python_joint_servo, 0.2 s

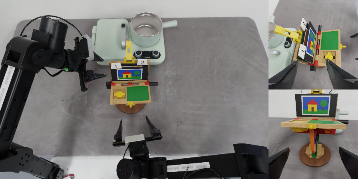R joints 88 83 40 5 74 39, 181 -16 173, 97 15 -19, 15 -99 -2, 90. L joints -21 95 117 -80 33 52, 314 90 334, 23 -66 -72, -97 -19 -14, 48. Camera -12 -12 873, 42 -1 -91, -1 -100 0
right.servo_j([1.540, 1.443, 0.690, 0.089, 1.298, 0.673])
right.gripper.move(0.090)
left.servo_j([-0.369, 1.655, 2.048, -1.390, 0.578, 0.916])
left.gripper.move(0.048)

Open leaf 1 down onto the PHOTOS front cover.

right.servo_j([1.614, 1.322, 0.650, 0.017, 1.338, 0.654])
right.gripper.move(0.091)
left.servo_j([-0.494, 1.632, 2.044, -1.313, 0.297, 0.473])
